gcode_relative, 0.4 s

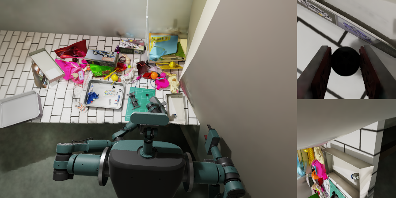R 249 -414 174, 76 0 -65, -65 0 -76, 86. L 437 -103 79, 26 -37 -89, -81 -59 1, 22. Camera 46 1 1324, 34 1 -94, 6 -100 1

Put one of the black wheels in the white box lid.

T2 G91 G1 X-52.7 Y-71.4 Z2.7 A-0.5 B-0.9 C-6.4 S0.0
